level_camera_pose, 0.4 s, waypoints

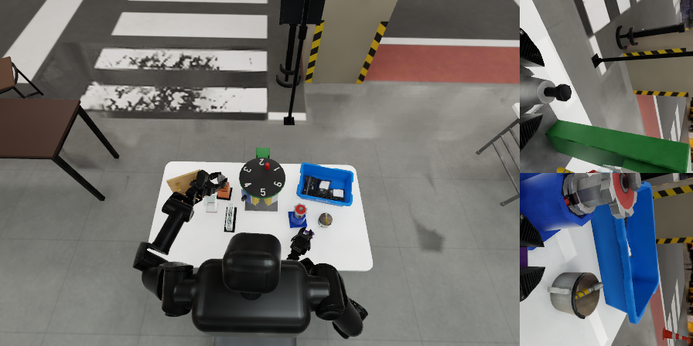R 267 1408 469, 44 43 79, 87 0 -49, 20. L -190 1286 725, 55 43 71, 79 -1 -61, 48. Camera 1473, 1 86 51, 100 -1 0
R567852367544543579587500451020 L452822431555543571579499439048

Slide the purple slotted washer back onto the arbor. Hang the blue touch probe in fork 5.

R567852367544543579588500452007 L452813432555542572579500439035
